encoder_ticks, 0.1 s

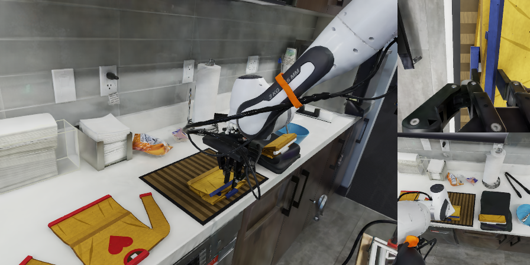R joints -5 9 0 -137 -1 148 92, 501 -42 48, -1 0 -100, 99 -11 -1, 27. Camera 181 638 538, 52 -75 -41, -79 -60 11
1993,2155,2047,488,2036,3727,3093,27

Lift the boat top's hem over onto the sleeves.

1996,2144,2045,497,2036,3706,3092,27
